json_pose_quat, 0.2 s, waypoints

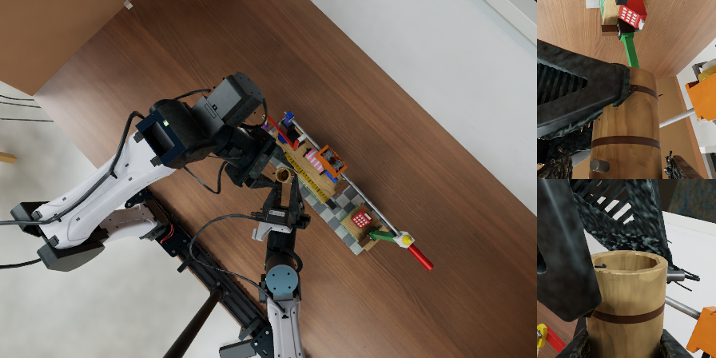R 309 82 271, 74 63 22, 57 -77 27, 29. L 301 96 310, 26 -73 -64, 96 15 22, 44. Camera 236 56 911, 7 8 -99, 72 -69 -1
{"right": {"position": [0.309, 0.082, 0.271], "rotation": [0.162, -0.548, -0.296, -0.765], "gripper": 0.029}, "left": {"position": [0.301, 0.096, 0.310], "rotation": [0.380, 0.623, 0.656, -0.192], "gripper": 0.044}}

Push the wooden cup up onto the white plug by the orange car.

{"right": {"position": [0.309, 0.081, 0.272], "rotation": [0.157, -0.550, -0.299, -0.764], "gripper": 0.000}, "left": {"position": [0.290, 0.154, 0.340], "rotation": [0.383, 0.664, 0.629, -0.129], "gripper": 0.045}}
